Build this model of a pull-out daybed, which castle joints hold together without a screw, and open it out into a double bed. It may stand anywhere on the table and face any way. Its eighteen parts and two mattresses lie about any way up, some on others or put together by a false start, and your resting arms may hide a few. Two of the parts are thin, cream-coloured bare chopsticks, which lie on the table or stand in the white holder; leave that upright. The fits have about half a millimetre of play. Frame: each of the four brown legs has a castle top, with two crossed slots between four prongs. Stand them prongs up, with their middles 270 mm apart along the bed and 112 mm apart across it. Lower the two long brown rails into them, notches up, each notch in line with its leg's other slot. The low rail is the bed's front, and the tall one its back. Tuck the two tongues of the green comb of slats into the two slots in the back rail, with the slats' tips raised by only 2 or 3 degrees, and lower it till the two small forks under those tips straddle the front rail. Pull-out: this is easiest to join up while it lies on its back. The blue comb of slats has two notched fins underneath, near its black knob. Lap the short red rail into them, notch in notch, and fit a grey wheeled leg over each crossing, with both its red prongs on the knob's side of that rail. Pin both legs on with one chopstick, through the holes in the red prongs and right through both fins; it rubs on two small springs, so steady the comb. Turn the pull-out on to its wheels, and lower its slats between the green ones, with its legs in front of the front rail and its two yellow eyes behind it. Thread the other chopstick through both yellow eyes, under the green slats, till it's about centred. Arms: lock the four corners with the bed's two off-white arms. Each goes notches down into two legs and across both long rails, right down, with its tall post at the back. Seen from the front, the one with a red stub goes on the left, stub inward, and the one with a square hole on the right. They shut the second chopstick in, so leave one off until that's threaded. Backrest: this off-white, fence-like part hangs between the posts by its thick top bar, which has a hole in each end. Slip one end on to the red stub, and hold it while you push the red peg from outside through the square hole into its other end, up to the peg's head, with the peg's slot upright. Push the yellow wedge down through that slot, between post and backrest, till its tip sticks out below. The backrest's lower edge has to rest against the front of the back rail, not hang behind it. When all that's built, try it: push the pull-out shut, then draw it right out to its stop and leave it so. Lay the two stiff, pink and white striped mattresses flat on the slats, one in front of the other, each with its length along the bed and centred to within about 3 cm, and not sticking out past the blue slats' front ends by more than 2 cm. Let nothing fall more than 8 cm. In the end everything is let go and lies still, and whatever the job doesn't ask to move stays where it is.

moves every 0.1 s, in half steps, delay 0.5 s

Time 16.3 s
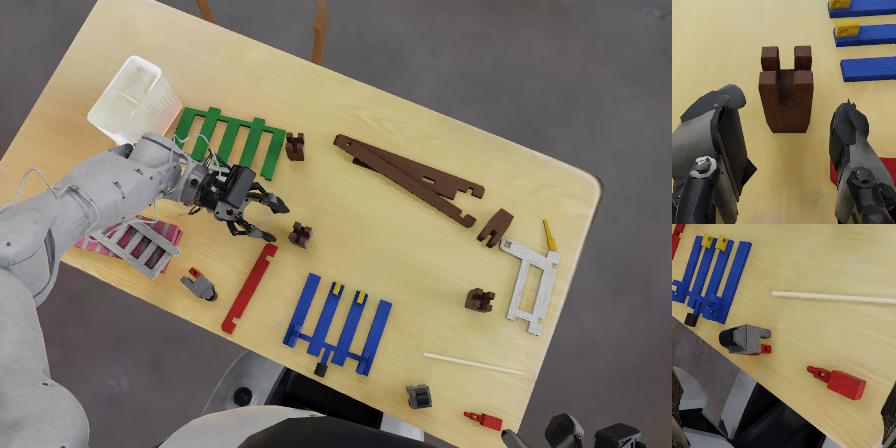C576 R569692217460550577582557506121e539647113 L472710298589527462460501408046e394638270

L504498498
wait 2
R499500520498506494460
R500502538496510490460
R494494582493520484460
R495494610489528479460
R486482635493530474468
